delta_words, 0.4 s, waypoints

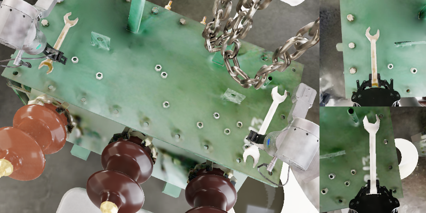R 374 818 186, 13 97 22, 87 0 -50, 16. L -162 816 395, 9 97 24, 94 0 -34, 15. Camera 849, 14 94 31, 99 -14 0

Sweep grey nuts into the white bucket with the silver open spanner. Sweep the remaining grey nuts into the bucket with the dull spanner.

R left 47 up 3 near 36 tipaway 0 close 16 L right 6 near 23 ccw 4 close 15
